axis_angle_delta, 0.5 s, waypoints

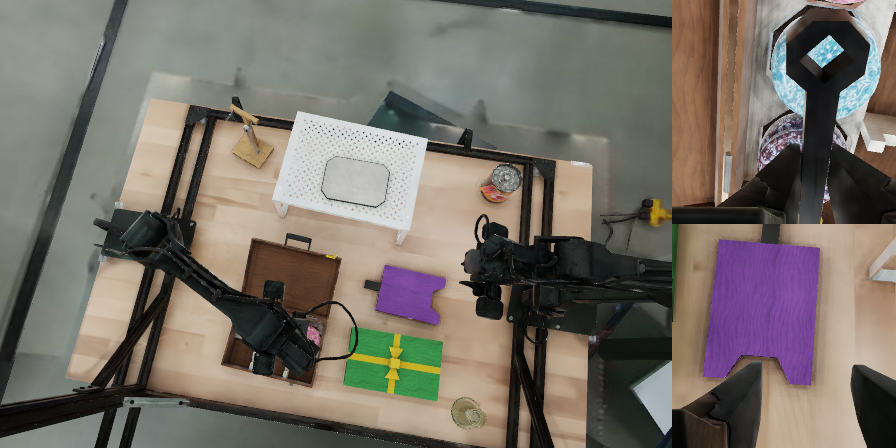R -1 -244 218, 0 46 -89, 100 0 0, 34. L -169 148 118, 4 10 -99, -100 -6 -5, 9. Camera -198 -5 1147, 27 4 -96, 16 -99 0

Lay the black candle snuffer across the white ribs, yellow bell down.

right position: 0.0 0.0 0.0; rotation: 0.00 -0.99 -0.15 0.1
left position: -5.2 -2.4 -2.5; rotation: 0.70 0.44 -0.56 12.1; gripper: 0.0
